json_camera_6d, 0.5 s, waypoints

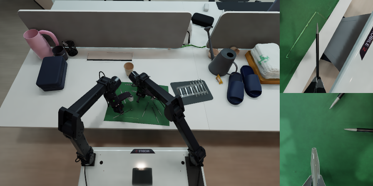R 19 7 1073, 7 33 94, -38 88 -28, 9. L -106 115 896, 33 69 64, 45 48 -76, 2. Camera 958, 0 -49 -87
{"right": {"position": [0.019, 0.007, 1.073], "rotation": [0.923, 0.337, -0.187, -0.379, 0.883, -0.277], "gripper": 0.009}, "left": {"position": [-0.106, 0.115, 0.896], "rotation": [0.828, -0.539, 0.151, 0.449, 0.478, -0.755], "gripper": 0.002}}

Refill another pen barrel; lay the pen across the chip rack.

{"right": {"position": [0.045, 0.006, 1.015], "rotation": [0.971, 0.217, -0.099, -0.233, 0.952, -0.198], "gripper": 0.000}, "left": {"position": [-0.106, 0.115, 0.896], "rotation": [0.829, -0.539, 0.151, 0.449, 0.479, -0.754], "gripper": 0.000}}
